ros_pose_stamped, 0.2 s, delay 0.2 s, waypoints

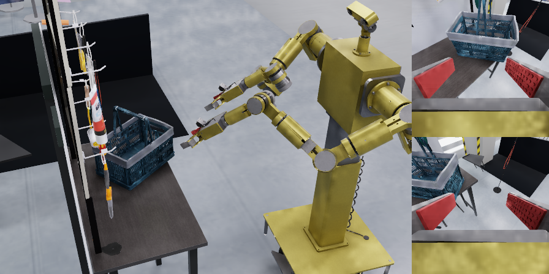R 566 -207 209, 59 -49 -64, -65 -76 -1, 83. L 730 41 214, 59 -49 -64, -64 -77 0, 83. Base. Camera 1077 1544 1283, -22 -79 -56, -96 27 0
right_pose: {position: {x: 0.5660, y: -0.2065, z: 0.2090}, orientation: {x: 0.851, y: -0.313, z: 0.397, w: 0.142}}
right_gripper: {position: 0.0830}
left_pose: {position: {x: 0.7304, y: 0.0411, z: 0.2139}, orientation: {x: 0.851, y: -0.307, z: 0.400, w: 0.146}}
left_gripper: {position: 0.0830}
base: {forward: 0.0000, left: 0.0000, turn_left: 0.000}

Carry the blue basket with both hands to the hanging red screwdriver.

right_pose: {position: {x: 0.5660, y: -0.2068, z: 0.2085}, orientation: {x: 0.851, y: -0.313, z: 0.397, w: 0.142}}
left_pose: {position: {x: 0.7307, y: 0.0417, z: 0.2145}, orientation: {x: 0.851, y: -0.303, z: 0.403, w: 0.147}}
base: {forward: 0.0181, left: 0.0089, turn_left: -0.012}
